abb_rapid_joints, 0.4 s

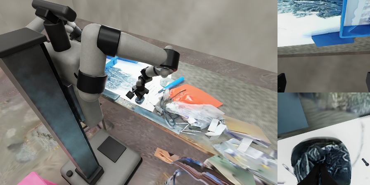R joints -64 41 -98 -96 -40 -14 -47, 326 -116 35, -1 1 -100, 22 98 0, 2. L joints 51 78 114 -141 18 -68 -87, 276 249 362, 57 1 -82, 1 100 2, 89. Camera -274 -513 775, 60 41 -69, 57 -82 0
T_ROB_R: MoveAbsJ [-64.3,40.6,-97.9,-96.1,-40.3,-13.7,-47.4], vmax, fine, tool0;
T_ROB_R: g_MoveTo 2.5;
T_ROB_L: MoveAbsJ [51.4,78.2,113.8,-141.1,18.0,-68.2,-87.3], vmax, fine, tool0;
T_ROB_L: g_MoveTo 89.1;

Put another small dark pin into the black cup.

T_ROB_R: MoveAbsJ [-64.2,40.7,-98.0,-95.8,-40.5,-13.8,-47.0], vmax, fine, tool0;
T_ROB_R: g_MoveTo 17.5;
